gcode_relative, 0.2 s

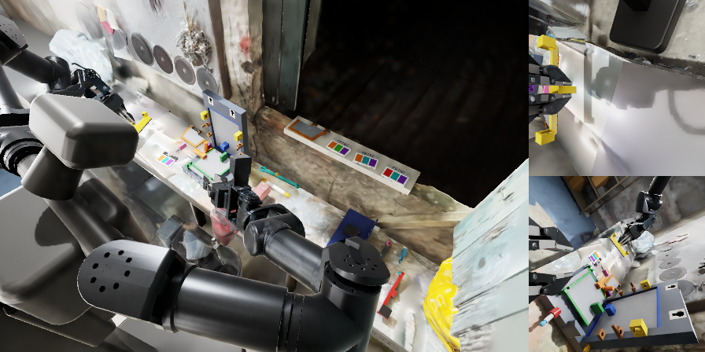R 311 1 165, 20 92 -33, 86 -33 -39, 28. L 338 525 78, 22 -50 -84, 92 39 1, 10. Camera 12 -461 824, 48 41 -77, 65 -76 0

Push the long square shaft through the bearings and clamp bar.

T1 G91 G1 X-4.6 Y-17.8 Z30.8 A8.3 B5.4 C-7.6 S29.2
T2 G91 G1 X0.0 Y0.0 Z0.0 A0.0 B0.0 C0.0 S0.0
